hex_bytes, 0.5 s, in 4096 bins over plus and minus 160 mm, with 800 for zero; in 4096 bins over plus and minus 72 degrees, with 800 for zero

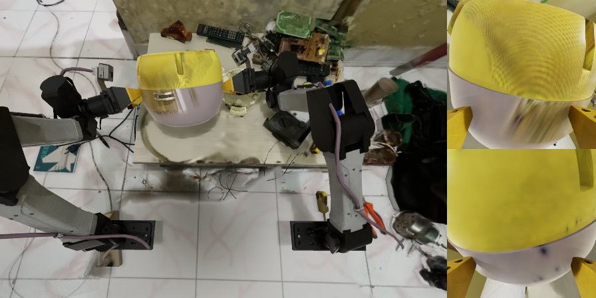R 0 530 344, -98 -2 -21, -13 87 48, 94. L -241 504 304, 94 4 35, 21 -86 -47, 94. Camera 644, 0 96 27, 100 0 0

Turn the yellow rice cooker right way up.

9F98C481A7F97F89EE00099E72681584A8AE633000
